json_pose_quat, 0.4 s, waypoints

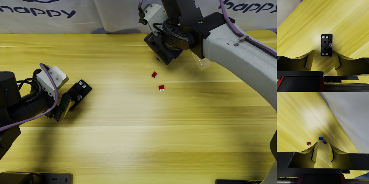R 418 -57 45, 32 37 -87, 78 -63 2, 41. L 266 252 45, 59 -42 -69, -63 -78 -7, 69. Camera 143 11 629, 23 2 -97, 3 -100 -1
{"right": {"position": [0.418, -0.057, 0.045], "rotation": [0.099, -0.872, -0.420, -0.232], "gripper": 0.041}, "left": {"position": [0.266, 0.252, 0.045], "rotation": [0.102, 0.861, -0.318, 0.383], "gripper": 0.069}}

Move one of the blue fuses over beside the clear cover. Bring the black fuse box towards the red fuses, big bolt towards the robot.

{"right": {"position": [0.421, -0.047, 0.041], "rotation": [0.109, -0.865, -0.431, -0.235], "gripper": 0.040}, "left": {"position": [0.268, 0.249, 0.039], "rotation": [0.117, 0.856, -0.315, 0.393], "gripper": 0.070}}
